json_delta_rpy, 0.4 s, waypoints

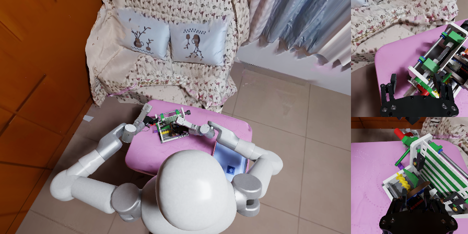R 418 25 155, 36 73 -59, 91 -42 3, 32. L 482 170 225, 63 -40 -67, -58 -81 -6, 69. Camera 46 33 1262, 37 -1 -93, -7 -100 -2

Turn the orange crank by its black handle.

{"right": {"position": {"x": 10.8, "y": -46.5, "z": -6.7}, "rotation": {"roll": -5.5, "pitch": 1.1, "yaw": 9.8}}, "left": {"position": {"x": -4.8, "y": 25.3, "z": -4.2}, "rotation": {"roll": -2.7, "pitch": -2.3, "yaw": 10.9}, "grip": 1.00}}
